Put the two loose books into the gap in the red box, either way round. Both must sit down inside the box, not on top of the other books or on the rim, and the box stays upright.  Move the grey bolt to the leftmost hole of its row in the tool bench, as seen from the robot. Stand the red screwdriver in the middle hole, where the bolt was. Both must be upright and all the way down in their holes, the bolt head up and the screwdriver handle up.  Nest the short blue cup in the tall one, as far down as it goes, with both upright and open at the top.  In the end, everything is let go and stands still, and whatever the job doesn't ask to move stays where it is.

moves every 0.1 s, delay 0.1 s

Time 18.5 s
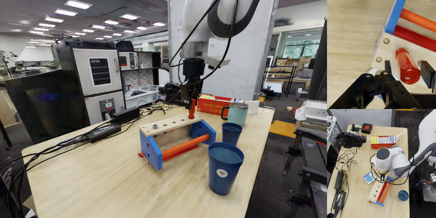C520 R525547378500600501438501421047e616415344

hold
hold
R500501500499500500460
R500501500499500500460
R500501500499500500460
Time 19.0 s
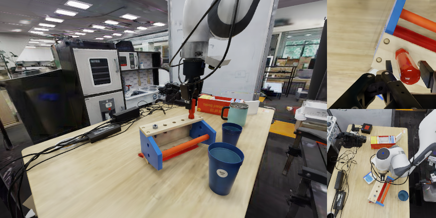C520 R525547378500600501438501421034e616415344

R500501500499500500465
R500501500499500500474
R500501500499500500474
R500501499499500500474
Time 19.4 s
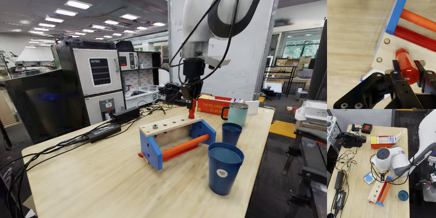C520 R525547379500600501438501421025e616415344

hold
R499501498
R499501498
R499501498
R500496498
R500491498
R501484498
R502477498
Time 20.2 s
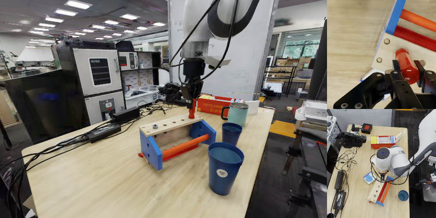C520 R525547378500600500438500422025e617415344

R502470499
R502466499
R501465499
R501465499
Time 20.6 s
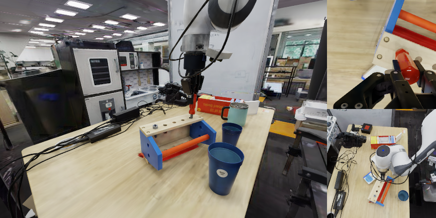C520 R526541378500600500438500422025e619413342

R500466499
R500466500
R498467501
R497467502
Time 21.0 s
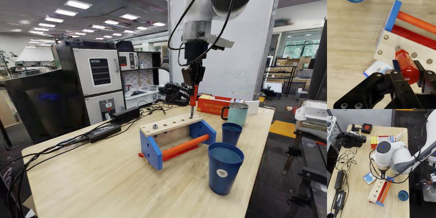C520 R526533378500600500438500422025e623410340

R491472498
R485476494
R474486487
R465493482
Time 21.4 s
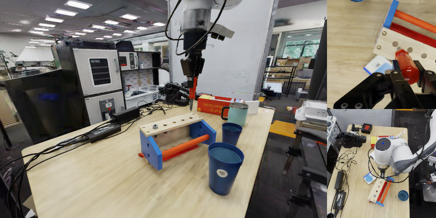C520 R524526377500600500439500421025e624410338

R463499482
R462506484
R465510488
R469511493
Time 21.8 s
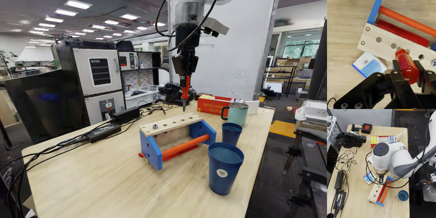C520 R516525371499600499439498421025e621411338

R473510496
R480506500503501498490
R485507503503501498490
R488507504503501498490
